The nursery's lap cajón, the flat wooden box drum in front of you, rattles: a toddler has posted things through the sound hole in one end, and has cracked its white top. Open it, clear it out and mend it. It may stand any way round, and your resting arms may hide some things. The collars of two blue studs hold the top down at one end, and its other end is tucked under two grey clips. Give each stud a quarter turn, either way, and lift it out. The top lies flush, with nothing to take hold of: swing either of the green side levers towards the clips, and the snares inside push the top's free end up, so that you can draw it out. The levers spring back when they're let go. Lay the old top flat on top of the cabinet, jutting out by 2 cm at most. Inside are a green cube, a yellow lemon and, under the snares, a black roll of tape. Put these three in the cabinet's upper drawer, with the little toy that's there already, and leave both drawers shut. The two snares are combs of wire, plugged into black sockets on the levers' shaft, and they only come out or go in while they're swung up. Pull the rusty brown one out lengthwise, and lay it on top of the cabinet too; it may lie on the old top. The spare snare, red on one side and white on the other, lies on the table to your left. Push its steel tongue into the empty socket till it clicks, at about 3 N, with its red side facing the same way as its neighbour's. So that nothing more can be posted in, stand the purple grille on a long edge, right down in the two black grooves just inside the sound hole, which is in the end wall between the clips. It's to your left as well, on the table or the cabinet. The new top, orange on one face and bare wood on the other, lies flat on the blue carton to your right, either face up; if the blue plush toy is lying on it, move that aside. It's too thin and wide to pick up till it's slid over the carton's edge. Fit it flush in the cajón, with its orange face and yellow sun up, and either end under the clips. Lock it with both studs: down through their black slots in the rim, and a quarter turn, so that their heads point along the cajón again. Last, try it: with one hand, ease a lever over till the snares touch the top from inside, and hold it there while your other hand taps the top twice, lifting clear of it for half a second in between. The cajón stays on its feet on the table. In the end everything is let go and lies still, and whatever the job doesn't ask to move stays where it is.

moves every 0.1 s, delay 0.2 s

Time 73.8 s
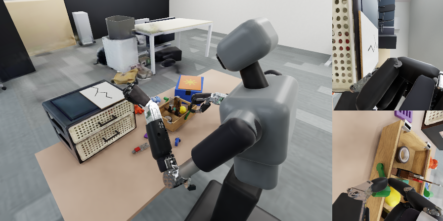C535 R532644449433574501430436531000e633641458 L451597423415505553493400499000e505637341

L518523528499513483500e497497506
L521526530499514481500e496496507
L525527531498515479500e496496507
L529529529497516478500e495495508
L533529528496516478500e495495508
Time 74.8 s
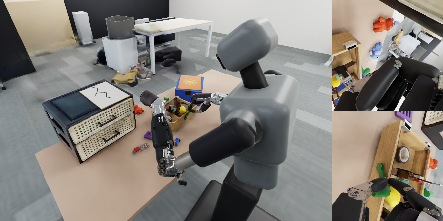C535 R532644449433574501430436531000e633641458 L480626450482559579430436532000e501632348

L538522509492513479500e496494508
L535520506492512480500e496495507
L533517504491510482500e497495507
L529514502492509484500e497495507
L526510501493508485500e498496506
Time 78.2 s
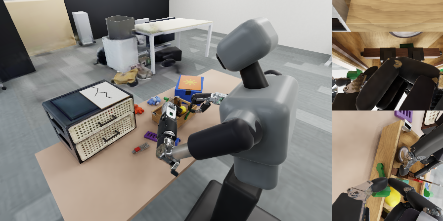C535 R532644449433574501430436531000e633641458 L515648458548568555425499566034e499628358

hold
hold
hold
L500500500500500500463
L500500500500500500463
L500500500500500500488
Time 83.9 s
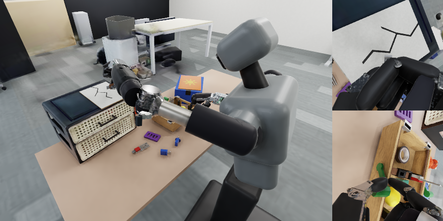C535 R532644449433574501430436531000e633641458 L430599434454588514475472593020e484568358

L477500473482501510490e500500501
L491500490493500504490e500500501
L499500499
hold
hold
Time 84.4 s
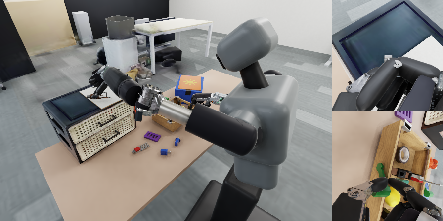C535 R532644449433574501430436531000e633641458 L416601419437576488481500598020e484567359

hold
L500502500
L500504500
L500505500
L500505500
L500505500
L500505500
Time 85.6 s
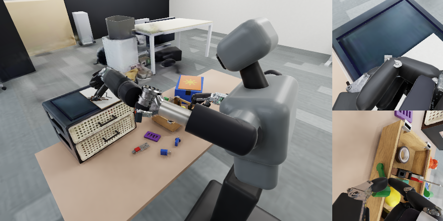C535 R532644449433574501430436531000e633641458 L416604419437577488481500598020e484568359

L501502501
hold
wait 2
L499500500500500500528
L500500500500500500528
L500500500500500500515
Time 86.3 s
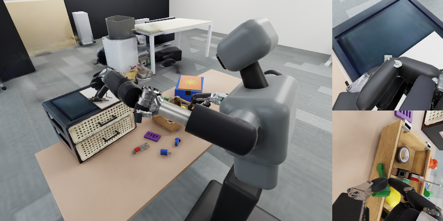C535 R532644449433574501430436531000e633641458 L416605419437576488481500598020e484569359

L500500500500500500506
hold
hold
hold
L505477501
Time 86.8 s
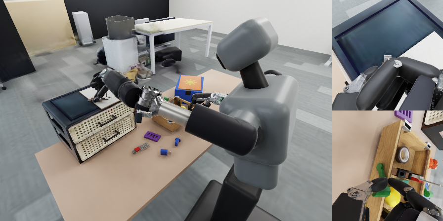C535 R532644449433574501430436531000e633641458 L416605419437576488482500598033e484568359

L509454502
L507465503
L503489502
L501500500
hold
L501501499e499501497
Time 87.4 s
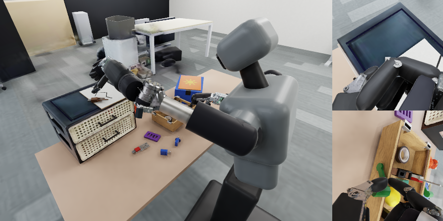C535 R532644449433574501430436531000e633641458 L419593420436576488481500598033e485564356

L501504494503501499500e496502488
L501506488506501499500e493504476
L501502483509501500500e491506466
L503493482512502502500e493507459
L505480479515502505500e495506454
L507467476517501509500e499505451
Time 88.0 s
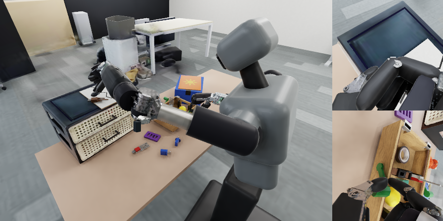C535 R532644449433574501430436531000e633641458 L419594414436577497483490598033e483565347

L508456474517501512500e503503453
L510449474515501515500e507501457
L511450476513500515500e508499464
L511459481510500512500e508499473
L508474488505500508500e505499484
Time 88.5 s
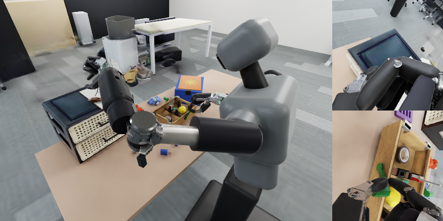C535 R532644449433574501430436531000e633641458 L423573402422559518490460591033e483567324

L504490495502500504500e502500494
hold
hold
hold
hold
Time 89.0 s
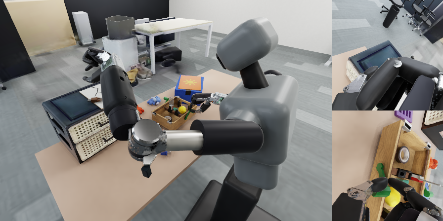C535 R532644449433574501430436531000e633641458 L425564397416550522494453588033e485568318

L502502505500502500500e499502502
L507510517501506499500e496508507
L516522534501512498500e492517513
L525532546503517497500e490527518
L533540552506521495500e490538520
L539544551509522492500e493549521
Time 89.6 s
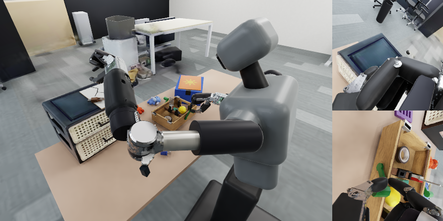C535 R532644449433574501430436531000e633641458 L431571410421550536507450586033e483576322

L541544546514521490500e498559520
L540541536518518489500e506567516
L533537522521513487500e516572512
L523533506524508486500e526574506
L510531490525501486500e537573501
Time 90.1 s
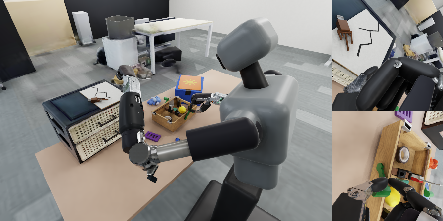C535 R532644449433574501430436531000e633641458 L450590430445546570525429566033e483600331

L498531474524494486500e547568498
L488533460522489487500e554560495
L482536450519485489500e557549493
L482538444515482491500e557539493
L485538442511482492500e553529494
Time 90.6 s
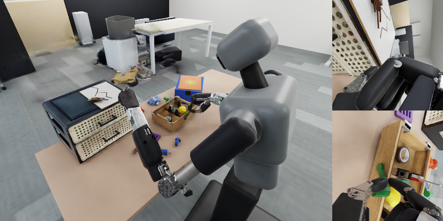C535 R532644449433574501430436531000e633641458 L449607416445520581501403525033e507636331

L489534447507484494500e545520495
L493526458504487496500e534513497
L497515475502492498500e520507499
L500506491501497499500e508502499
L501502499
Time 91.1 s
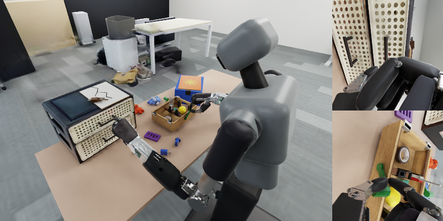C535 R532644449433574501430436531000e633641458 L444621394428517568489401512033e526647329

hold
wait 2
L496501505
L492501509
L490500510
L490501510
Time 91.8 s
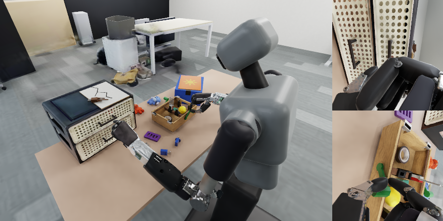C535 R532644449433574501430436531000e633641458 L442622394427517567488401511033e527647330

L490501509
L491501508
L492501507
L493500506
L493500505
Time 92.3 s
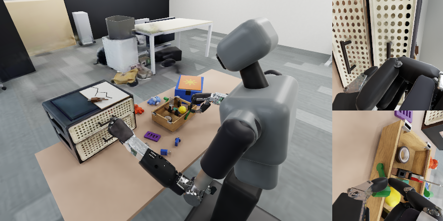C535 R532644449433574501430436531000e633641458 L438623398427517567488401511033e523646333

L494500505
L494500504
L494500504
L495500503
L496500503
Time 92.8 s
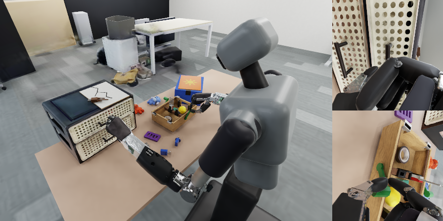C535 R532644449433574501430436531000e633641458 L435623401428517567488401511033e520645335

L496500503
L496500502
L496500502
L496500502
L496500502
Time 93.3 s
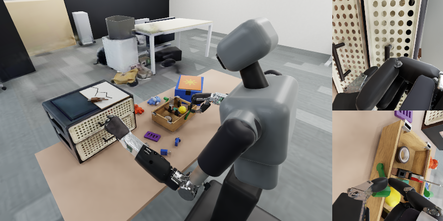C535 R532644449433574501430436531000e633641458 L434623402428517567488401511034e518644337

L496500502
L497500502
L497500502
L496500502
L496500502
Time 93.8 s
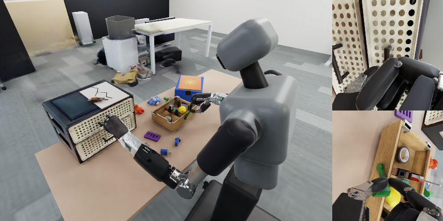C535 R532644449433574501430436531000e633641458 L432624404428517567488401511034e517644338

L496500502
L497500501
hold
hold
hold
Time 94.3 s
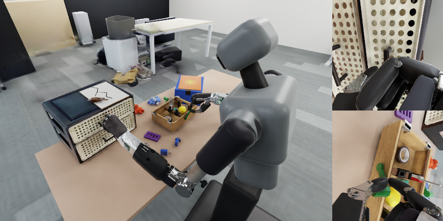C535 R532644449433574501430436531000e633641458 L431624405428517567488401511034e516643339

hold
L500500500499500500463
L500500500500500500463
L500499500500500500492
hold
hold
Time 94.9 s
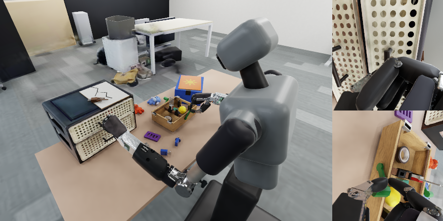C535 R532644449433574501430436531000e633641458 L431624405427517567488401512000e516643338

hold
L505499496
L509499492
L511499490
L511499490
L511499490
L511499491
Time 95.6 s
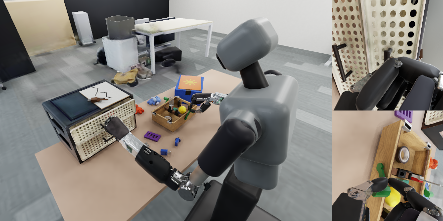C535 R532644449433574501430436531000e633641458 L434624401427518566487402512000e519645336

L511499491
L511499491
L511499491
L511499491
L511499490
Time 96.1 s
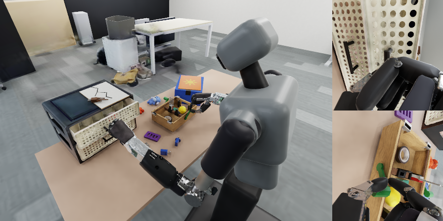C535 R532644449433574501430436531000e633641458 L440624396427518566487402512000e525647331

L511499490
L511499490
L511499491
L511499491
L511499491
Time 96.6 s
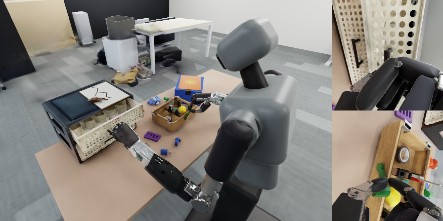C535 R532644449433574501430436531000e633641458 L445624391427518566487402512000e530648327

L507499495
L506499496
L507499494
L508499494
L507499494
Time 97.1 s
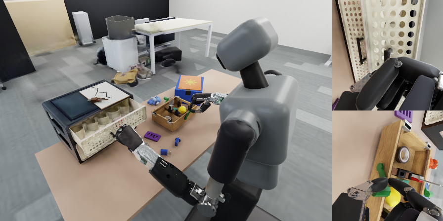C535 R532644449433574501430436531000e633641458 L449624387427517566487402512000e534648324

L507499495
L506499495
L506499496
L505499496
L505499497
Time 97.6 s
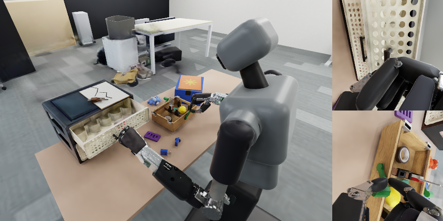C535 R532644449433574501430436531000e633641458 L452624385427517566487402512000e538648322

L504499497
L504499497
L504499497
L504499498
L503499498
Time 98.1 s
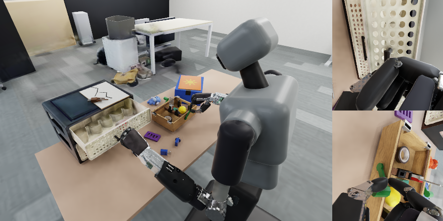C535 R532644449433574501430436531000e633641458 L454624383427518566487402512000e540648321

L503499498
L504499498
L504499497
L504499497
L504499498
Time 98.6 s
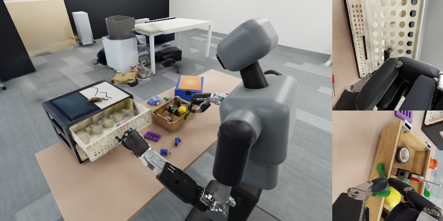C535 R532644449433574501430436531000e633641458 L456624382427518566487402512000e541648320

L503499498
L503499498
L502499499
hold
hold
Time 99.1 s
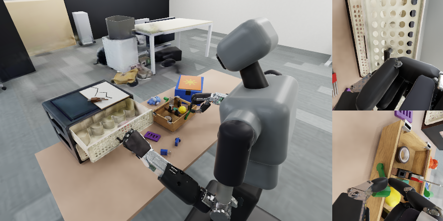C535 R532644449433574501430436531000e633641458 L457624381427518566487402512000e543648319

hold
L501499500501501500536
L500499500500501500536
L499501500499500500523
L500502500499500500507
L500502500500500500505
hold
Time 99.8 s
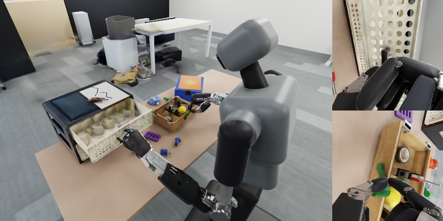C535 R532644449433574501430436531000e633641458 L457623381428517567488401512029e543648319

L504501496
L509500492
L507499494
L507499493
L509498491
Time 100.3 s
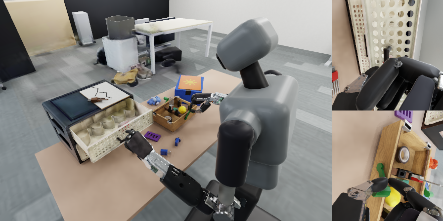C535 R532644449433574501430436531000e633641458 L459623379428517567488401512029e545648318

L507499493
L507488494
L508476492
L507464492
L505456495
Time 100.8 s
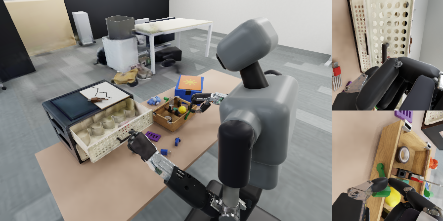C535 R532644449433574501430436531000e633641458 L463619375428517567488401512029e548647315

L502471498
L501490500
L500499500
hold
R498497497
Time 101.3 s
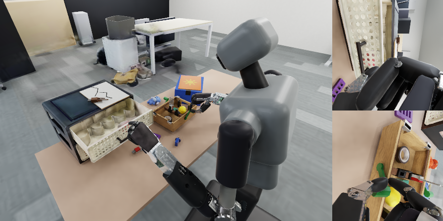C535 R532644449433574501430436531000e632641458 L464608374428517567488401512029e544646314

R495494494
R492492491
R491491490
R491493489
R491494489
R491496489
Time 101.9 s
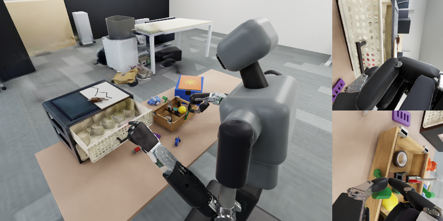C535 R529642446433574501429436531000e628642459 L464608374428517567488401512029e544646314

R491497490
R491498490
R491499489
R491500489
R491501490
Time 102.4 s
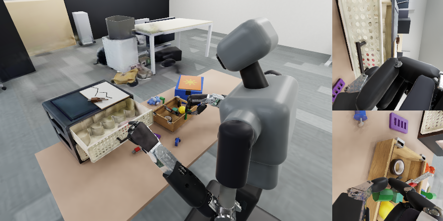C535 R524641441433574501430436531000e622644459 L464608374428517567488401512029e544646314

R491503490
R491504490e491508490
R492504491e492508488
R493505491
R494507492
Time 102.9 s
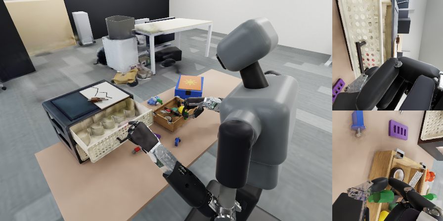C535 R519644436433574501430436531000e616647456 L464608374428517567488401512029e544646314

R493508492
R496504495
R496502495e497506489
R495502493e496507486
R497503495
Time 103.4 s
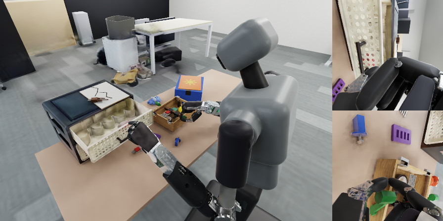C535 R517647432433574501430436531000e614649453 L464608374428517567488401512029e544646314

R497499495
R496496493
R496495492
R496495493
R496485492e488503493
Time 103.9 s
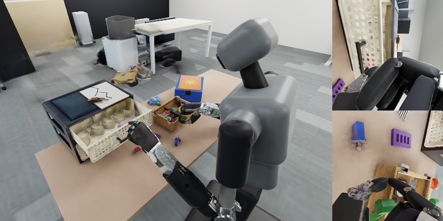C535 R515648429433574501429436531000e611651449 L464608374428517567488401512029e544646314

R495474490e482502494
R496479493
R498491497
R500497499
R500497499
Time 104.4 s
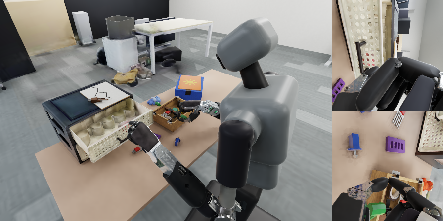C535 R513642427433575501429436531000e607651448 L464608374428517567488401512029e544646314

R500497499
R500497499
R500498499
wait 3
R500496509500502502500e503499503
R503488532499506507500e513495512
R509477556498509512500e524490521
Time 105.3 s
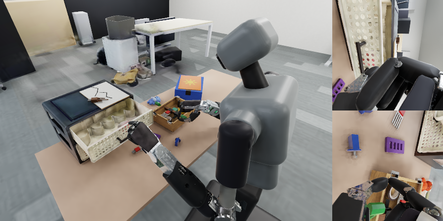C535 R513641427432574501430436531000e608651449 L464608374428517567488401512030e544646314

R514468566499511515500e529487524
R516465559501511515500e526486521
R513475538502507510500e518490514
R506490516501503504500e508496505
R501499504
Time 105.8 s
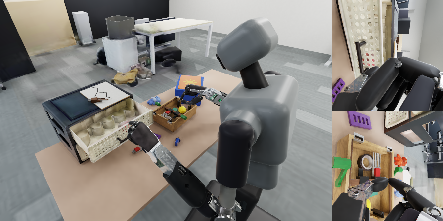C535 R519626454418555512454422542000e618646457 L464608374428517567488401512030e544646314

hold
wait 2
R508505508500499497500e510497502
R526515523500496491500e532490505
R547520535500494486500e553479506
R558517536501492484500e561470506
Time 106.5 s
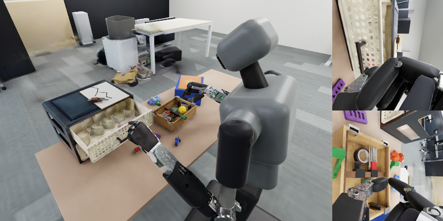C535 R524628458420559510449424540000e625642459 L464608374428517567488401512030e544646314

R554509526503490485500e553467504
R537503514503493490500e534475503
R515500505501498496500e514489501
R503500501
hold
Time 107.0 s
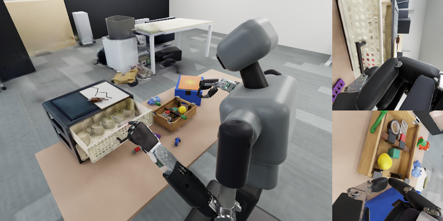C535 R544632469432574502430435531000e645632461 L464608374428517567488401512030e544646314

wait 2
L504502508500503499500e500500501
L517506529501511499500e498501502
L533511551502521499500e497501503
L547514562503527498500e496502505
L555513560503528498500e496502505
